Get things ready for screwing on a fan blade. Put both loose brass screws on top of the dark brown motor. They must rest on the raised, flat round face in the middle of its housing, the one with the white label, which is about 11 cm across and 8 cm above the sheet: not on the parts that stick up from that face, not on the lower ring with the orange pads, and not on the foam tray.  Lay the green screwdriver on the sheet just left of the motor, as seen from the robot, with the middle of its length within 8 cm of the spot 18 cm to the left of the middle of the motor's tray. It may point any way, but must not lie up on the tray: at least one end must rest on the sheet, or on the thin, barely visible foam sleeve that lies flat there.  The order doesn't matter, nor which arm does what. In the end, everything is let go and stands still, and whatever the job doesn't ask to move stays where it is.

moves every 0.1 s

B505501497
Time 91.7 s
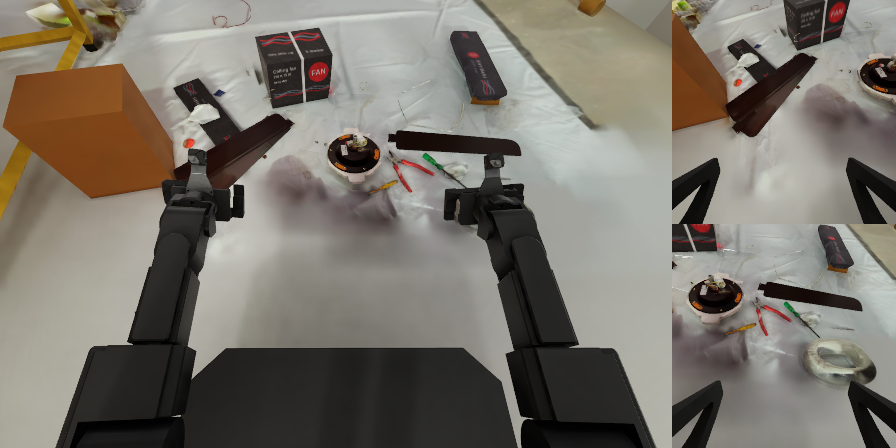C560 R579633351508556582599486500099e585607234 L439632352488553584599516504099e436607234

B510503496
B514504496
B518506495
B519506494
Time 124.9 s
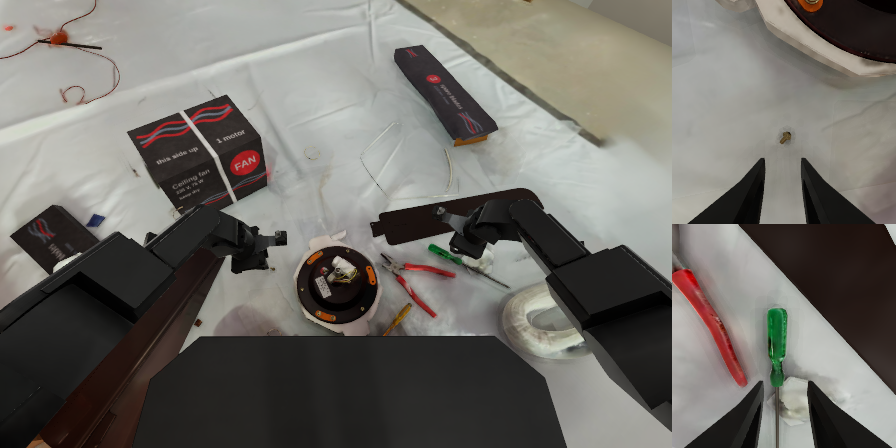C560 R581672336495599516551489585034e605589264 L462678326530595505514500401028e420588271

R494503500 L501503497
R497502500 L502502498
L501502498
L500502499
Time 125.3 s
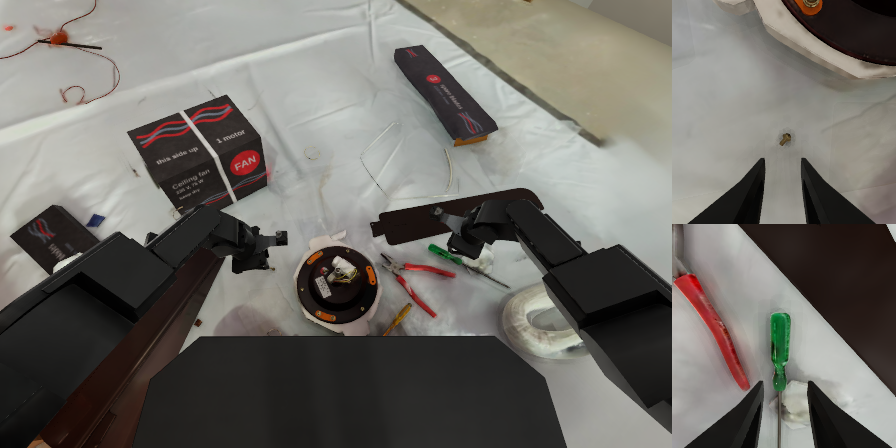C560 R580673336495599515551489585034e605589265 L462678326530595504514500401028e420588271

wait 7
R499510501501500505500 L503507501
R499519502501501510500 L506512503
R504525500498502507500 L508513502
R504524499497501502500 L506507508
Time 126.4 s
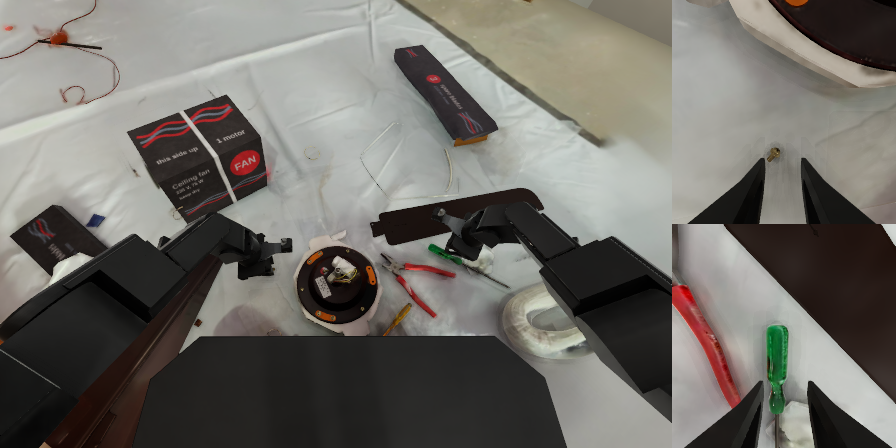C560 R580679338484597518552493585034e603588270 L465684324531595503513499401028e423589273

R500520500498501501500 L501503511
R499515501 L499502509
R501513499 L500504506
R501511498 L501504504
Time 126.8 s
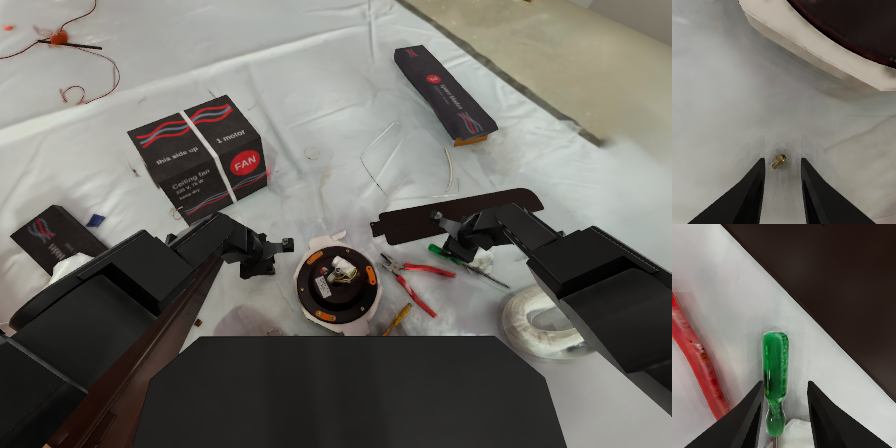C560 R579684338483597517552494585034e599586275 L465686325530595503514499401028e426588275

R499511497 L501503505
R498509498 L500502506
R498508498 L500502505
R499507497 L500501504
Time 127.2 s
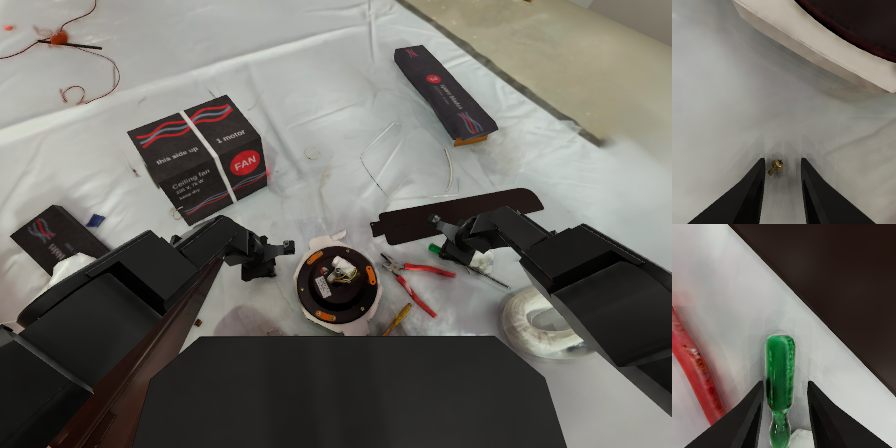C560 R579686338483597517552495585034e597586277 L465688324530595503514499401028e427589275

R499506496 L501501503
R499504497 L501500503
R498504497 L501500503
R498503497 L501500503
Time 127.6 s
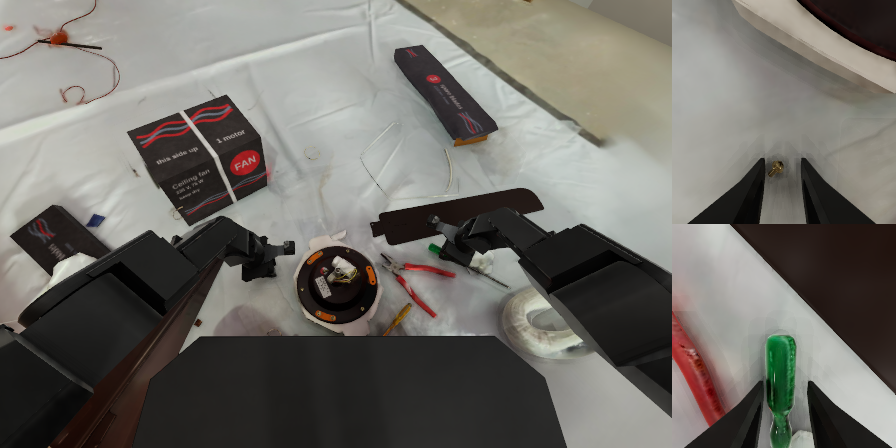C560 R579687338483597517553494585034e597586277 L465688324530595503514499401028e427589276

R498504496 L501500503
R498503497 L500499504
R499503497 L500499504
R498502499 L500499504
R499502499 L500499504
R498502499 L501499503
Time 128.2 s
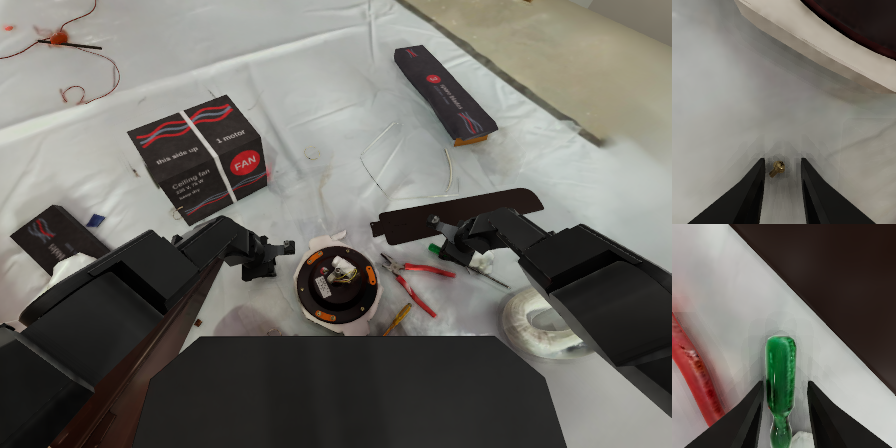C560 R579687338483597517553494585034e597586277 L465688325530595504514499401028e428589276

R499502499
R499502499
R500502499
R500502499
R501502499
R501502498
R501502498
R501501499
R501501499
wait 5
R501501500500500501495 L499503501500499500495
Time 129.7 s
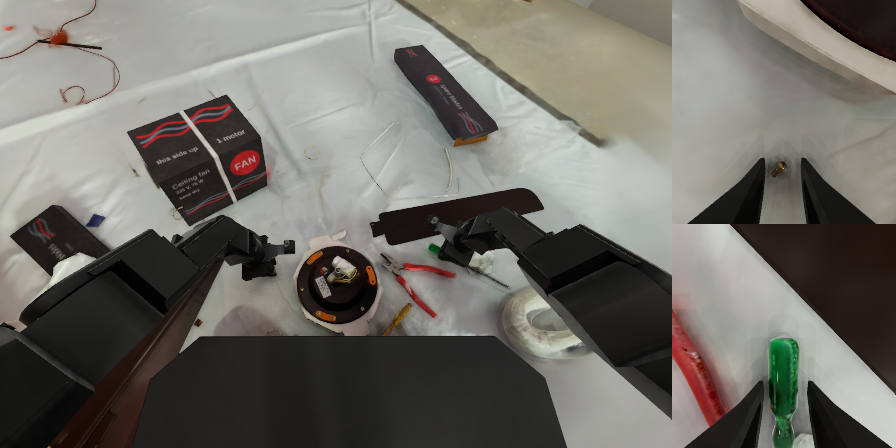C560 R578687338483597517553494585033e597586277 L465688325530595504514500401027e428588276

R501502500500500501495 L499505503500499500495
R503503500500500499490 L499505502499500500490
R502502500500500499490 L497503502500500501490
R500500502500500500490 L497503500500500501491
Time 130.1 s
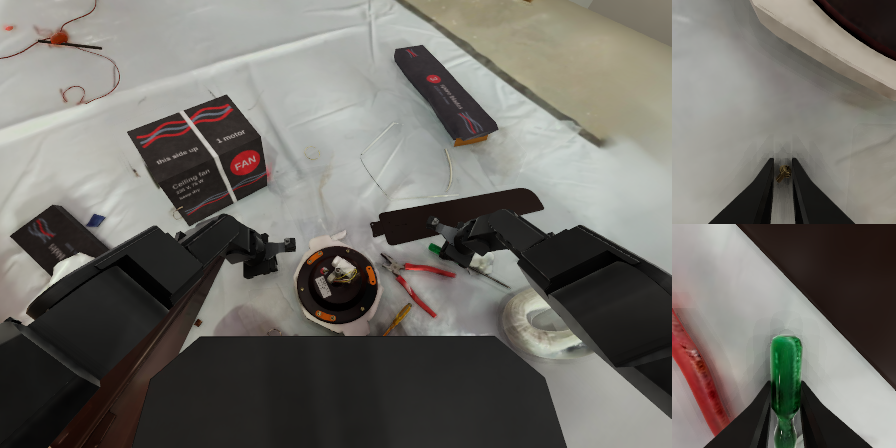C560 R579688337483597517552494585021e596586277 L466688327531595505515500401012e429588278

R499500502500500500490 L498503497499500501493
R499500502500500500495 L497503497499500501495
R499500501500500501495 L498502498499500500495
R499488500500500500495 L496482498499500501495
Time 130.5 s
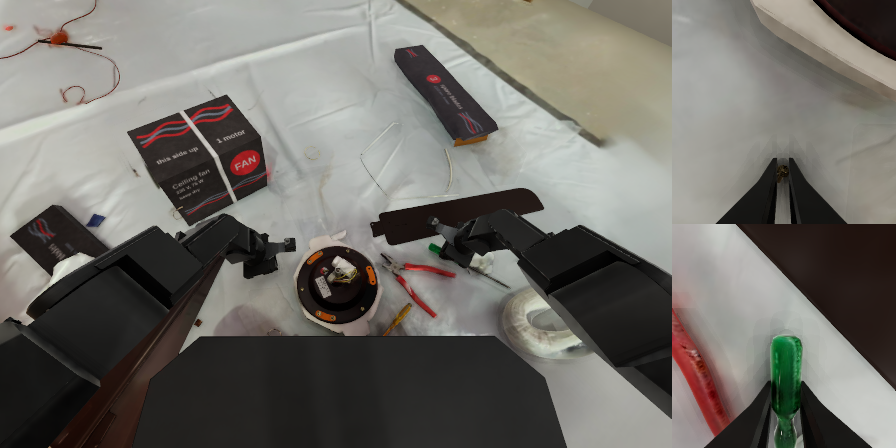C560 R579687337484598515552495585021e597586276 L466687326530595503515498401008e428588276

R500476500500500500505 L494461498500500501495
R497465505504500503500 L496446505504500497505
R505462507504501501500 L490446502503500499500
R502461509504503502500 L511457496504501497500
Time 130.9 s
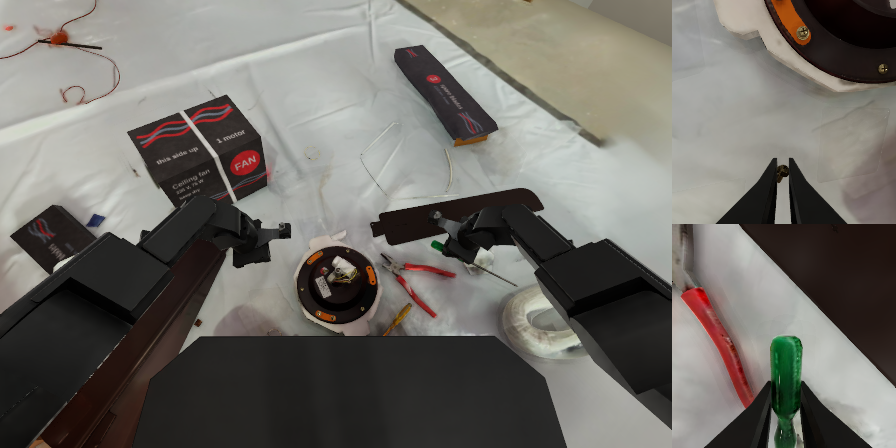C560 R577677335484598514554497584021e603589268 L465669326529596503515498401008e419589268

R498463508504505502500 L529468489504503496500
R498469505504506502500 L535486479501504495500
R500474503503506502500 L539496479501503494500
R503477503502506501500 L537499482501503495500
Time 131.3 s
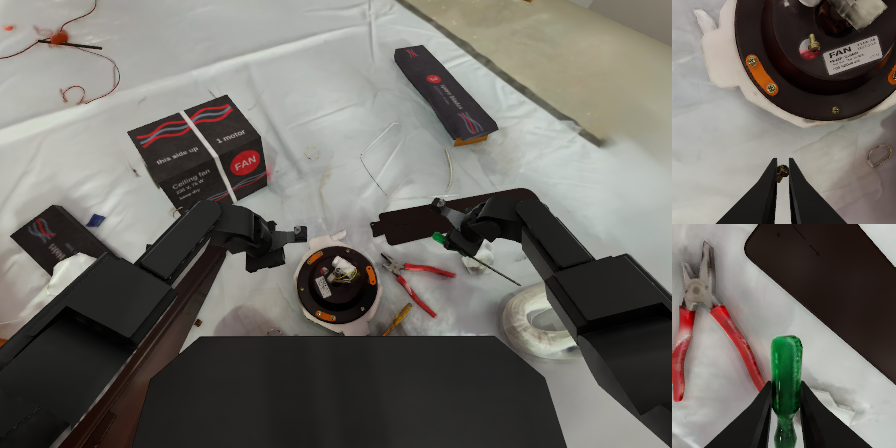C560 R575668335484598515560498580021e604592261 L476663320533594503511499401008e420593262

R503476504503507501500 L536499482501503495500
R501475503503508501500 L534499482501503496500
R499477501502507502500 L534500481500503496500
R497476502503507502500 L535507480500503497500
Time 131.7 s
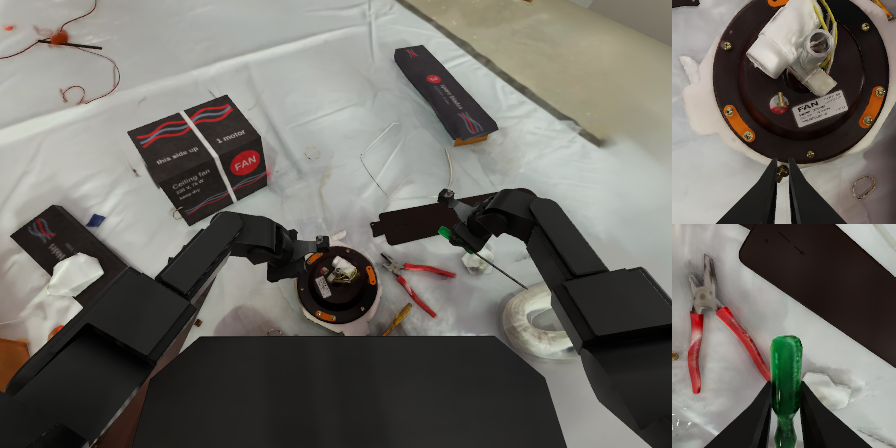C560 R577660334486598516569498573021e604594256 L489663315537593503508500400008e426597259

R498475503503507502500 L533512482500502498500
R493477502503505503500 L530513482499502498500
R492478502502506502500 L517511487
R491477502502507503500 L504509491
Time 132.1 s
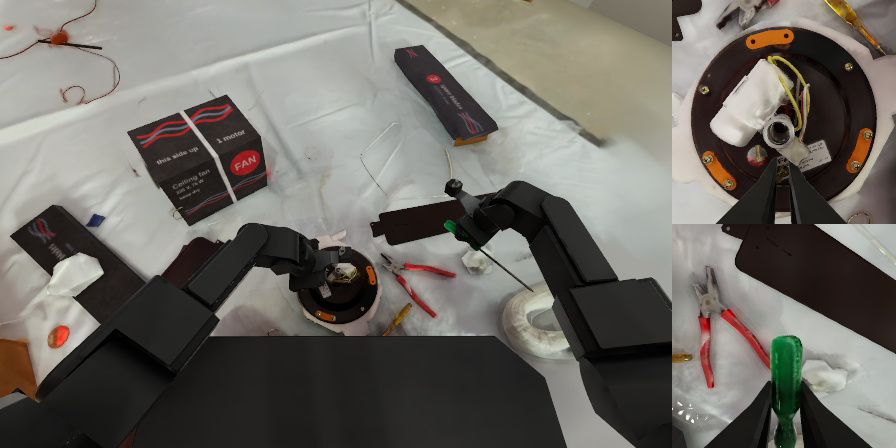C560 R577653334488598516576499565021e604596252 L499666312539592503506501400008e431600258

R492478502503506503500 L495509494
R494485502503503502500 L496508494
R495487502503502502500 L496507494
R495488501502503502500 L496506495
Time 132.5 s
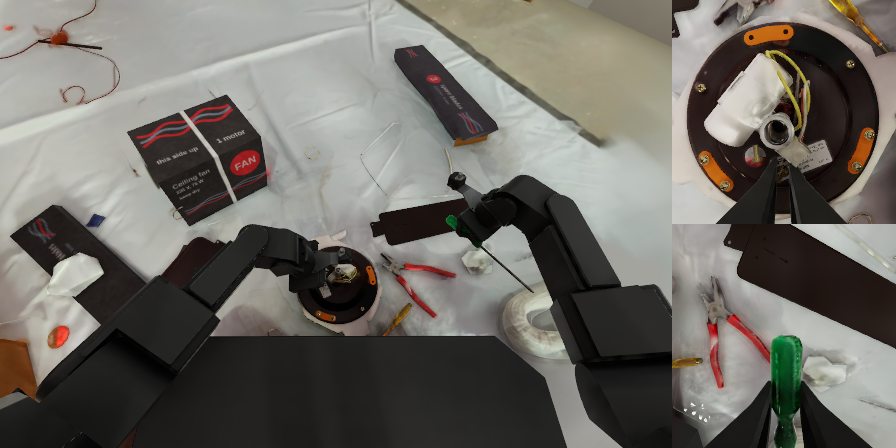C560 R576649334488598518579499561021e602597250 L498667312539592503506501400008e431600258

R494487501502503502500 L497506495
R494488501502503502500e504499498 L497506495
R495487501502503503500e507498498 L497506495
R498488499501501500500 L497506496
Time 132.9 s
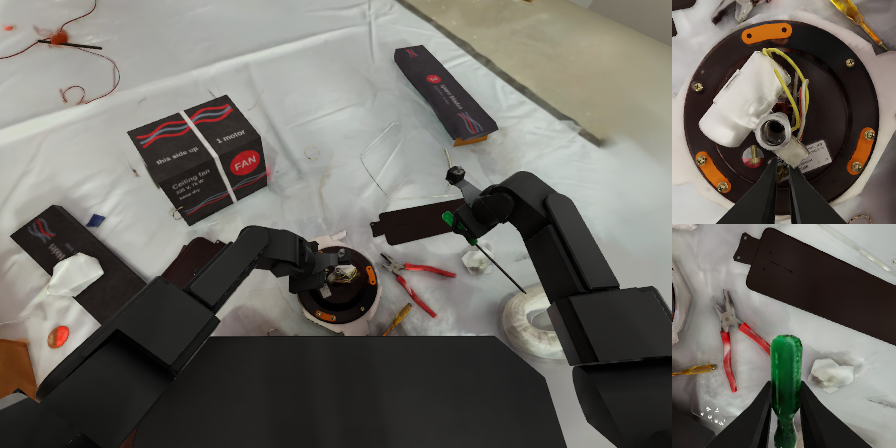C560 R573646334486597518582501557020e602597250 L498668311539592503506501400008e431600258

R504490500 L498505496
R504492500 L497504497
R504495499 L498503497
R504496500 L498503497
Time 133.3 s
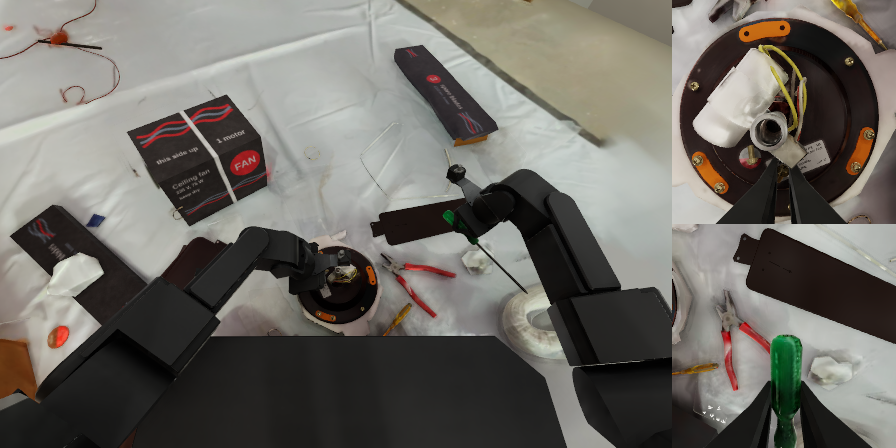C560 R573645334487597518582501557020e602597250 L498668311539592503506500400008e431600258

R505496500 L499502498
R505496500
R504496500
R503498501
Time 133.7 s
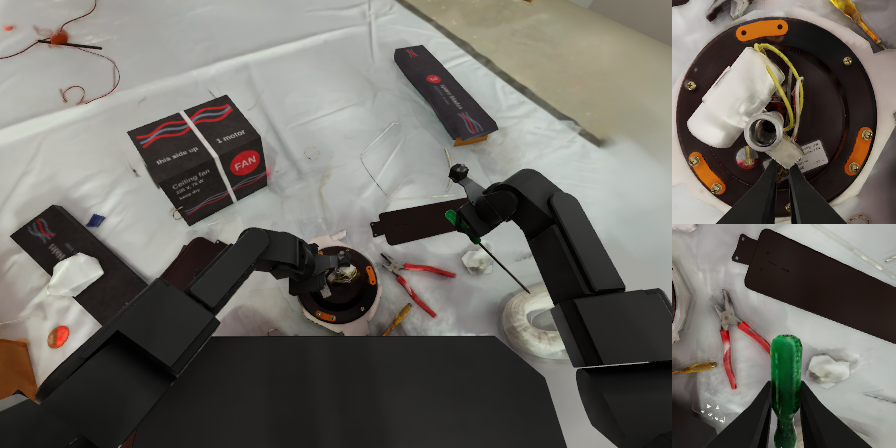C560 R574644334487597519582500557020e603597249 L498668310539592502506500400008e431600257

hold
hold
hold
hold
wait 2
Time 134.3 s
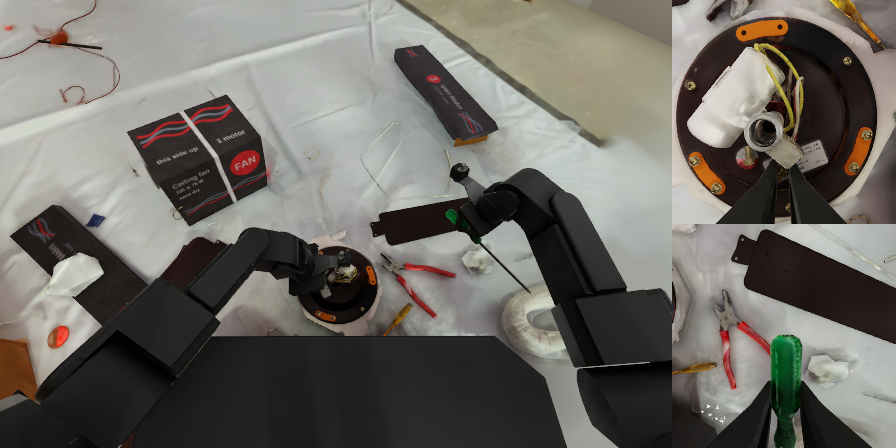C560 R574643334487597519583500556020e603597249 L498668310539592502506500400008e431600257

R485501501500504500500 L500501500500500500514
R470501502500507500500 L500501500500500500512
R466502501501503501500 L500501500500500500507
R458503500501502503500e480509504
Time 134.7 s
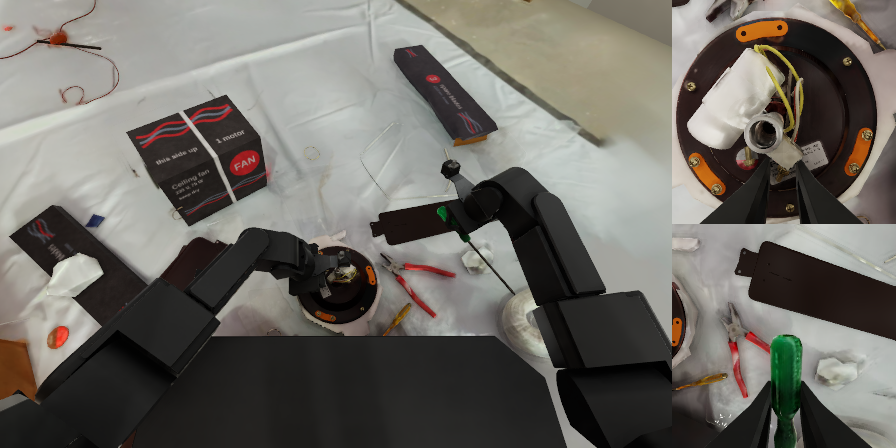C560 R568643335489597521588500548020e597600249 L498668310539592502506500400020e431600257

R461504500500505500500e480508505
R467503500
R461502500500501502500 L491489504500499499500
R466501502500504501500 L482478509500498499500
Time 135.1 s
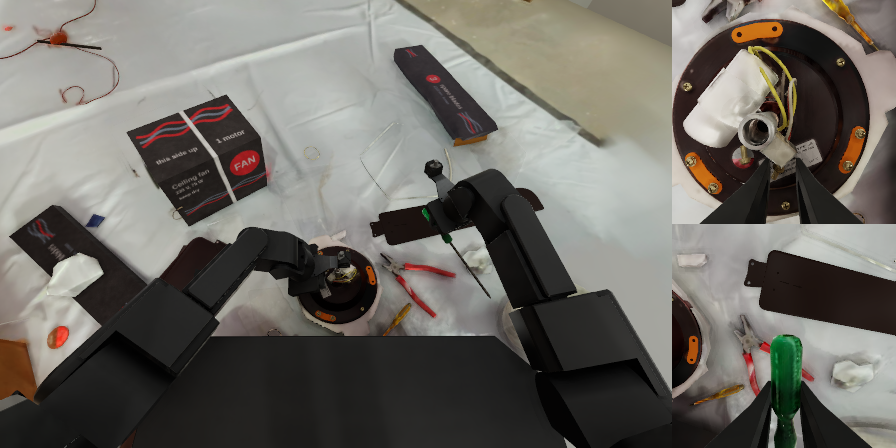C560 R559644335491597521591499542020e591602251 L497666310539592501506498400020e430600257

R461501502500503502500 L475473515502496499500
R459501501500503501500 L470478522504491497500
R461500502501503501500e478505508 L470484523504488495500
R460500502501503501500e479504509 L467489520502488496500
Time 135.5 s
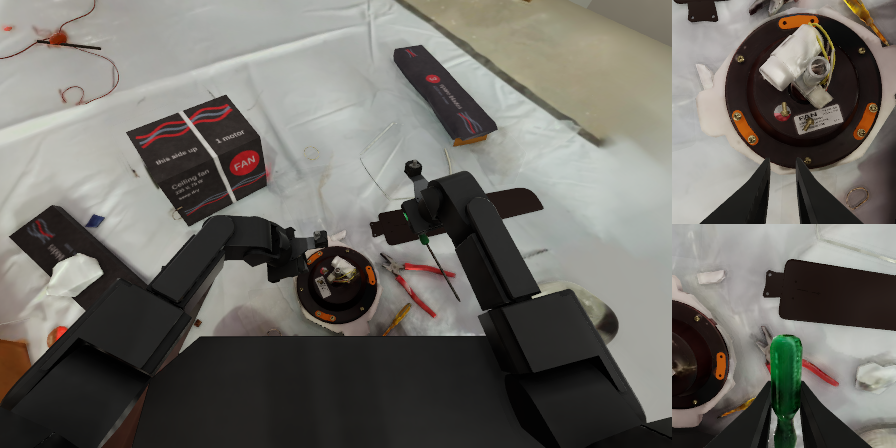C560 R548645335493597521594499534020e583604252 L487659316542590508517501401020e423598254

R462500502500503500500 L466490521501488496500
R460499504501503501500 L466489523502487496500
R460499505501503501500 L465490523502486496500
R463501504499503501500 L465490521501487496500
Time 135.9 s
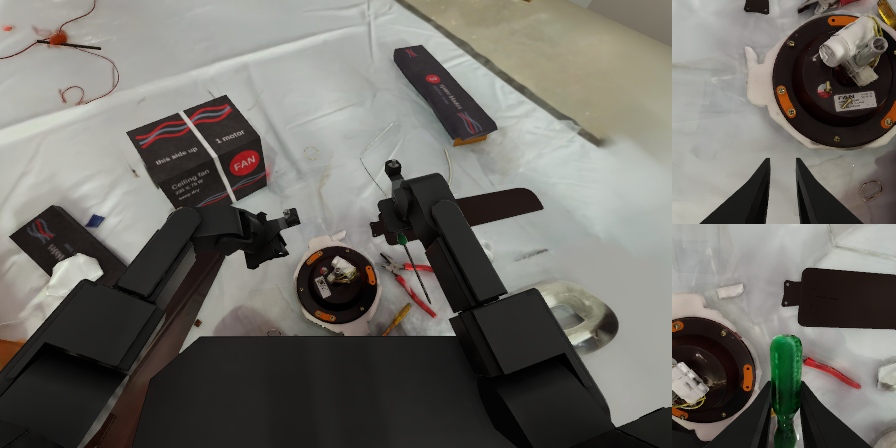C560 R536645335494597523596499527020e574606253 L476654325546587518533502406020e418596252

R463501505499503501500 L464492520501487496500
R465501505500503500500 L466493519501487496500
R472501503e487498512 L476496513501491498500
R476501502500501500500e492497513 L480497510500493498500
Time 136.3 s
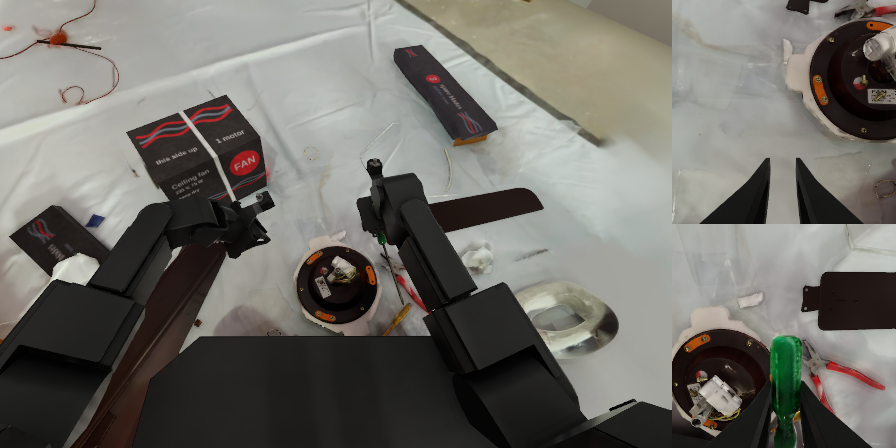C560 R527645335494597523598500522020e567606255 L466651331547585525545502411020e415594251

R480500504500501499500 L482497510500494498500
R483501504 L479497511501493499500
R482501504500500499500 L480496511501494499500
R480499503500500500500 L485495510501495498500
